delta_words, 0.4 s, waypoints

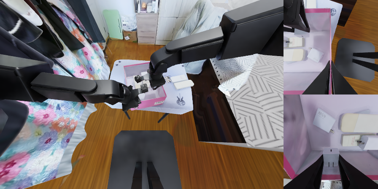R 71 382 273, 0 100 1, -23 -1 97, 36. L -13 377 166, 55 82 12, 19 1 -98, 2. Base. Camera 472, 0 87 49, 100 0 0

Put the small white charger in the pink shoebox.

R left 5 down 35 cw 1 tipleft 1 close 36 L right 1 up 1 away 2 tipaway 0 close 2 B500500500
